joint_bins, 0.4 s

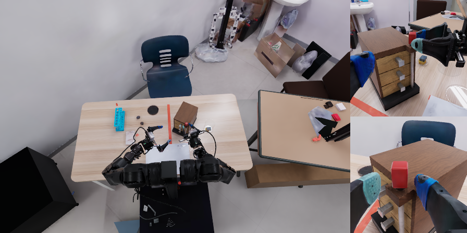R joints 4 36 -46 83 37 -15 29, 348 -108 183, 95 32 0, 32 -95 0, 36. L joints -15 -44 53 84 -29 -26 -35, 284 22 227, 43 -90 8, -90 -43 0, 94. Camera -188 -4 1346, 46 -3 -89, -7 -100 -1

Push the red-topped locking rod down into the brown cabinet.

97 151 131 160 131 116 140 97 128 128 128 128 128 128 128 255
